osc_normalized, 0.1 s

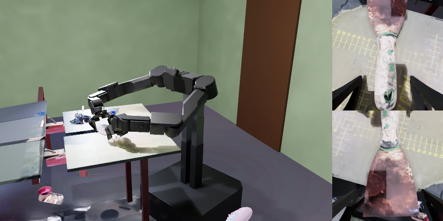R 587 -227 15, 8 55 -83, 99 -15 0, 99. L 612 -74 21, -9 -55 -83, -99 14 1, 75. Base. Camera 1545 1345 794, -65 -68 -34, -72 69 0

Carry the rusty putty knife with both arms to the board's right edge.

[-0.013, 0.015, 0.059, 0.006, 0.020, 0.010, -1.00, -0.018, -0.006, 0.045, 0.000, 0.027, -0.005, -0.51, 0.000, 0.000, 0.000]
